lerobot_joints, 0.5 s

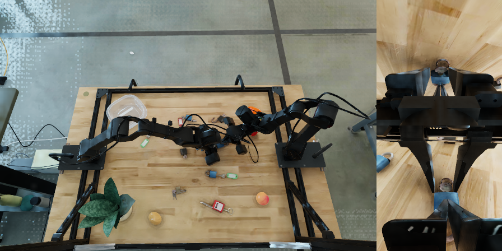R joints -30 94 20 24 -36 -35, 65 -151 25, -23 75 -62, 95 30 1, 0. L joints 9 136 97 -17 -8 -11, 51 -111 12, 16 -55 -82, 96 28 1, 30. Camera -312 10 1037, 42 0 -91, -1 -100 -1
{"right_j1.pos": -30.1, "right_j2.pos": 93.6, "right_j3.pos": 19.9, "right_j4.pos": 24.2, "right_j5.pos": -35.6, "right_j6.pos": -34.5, "right_grip.pos": 0, "left_j1.pos": 9.5, "left_j2.pos": 136.5, "left_j3.pos": 97.1, "left_j4.pos": -16.7, "left_j5.pos": -7.7, "left_j6.pos": -11.1, "left_grip.pos": 38}

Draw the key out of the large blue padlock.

{"right_j1.pos": -30.0, "right_j2.pos": 93.3, "right_j3.pos": 19.9, "right_j4.pos": 23.6, "right_j5.pos": -35.4, "right_j6.pos": -34.5, "right_grip.pos": 0, "left_j1.pos": 9.6, "left_j2.pos": 136.3, "left_j3.pos": 96.8, "left_j4.pos": -16.5, "left_j5.pos": -7.6, "left_j6.pos": -11.1, "left_grip.pos": 11}
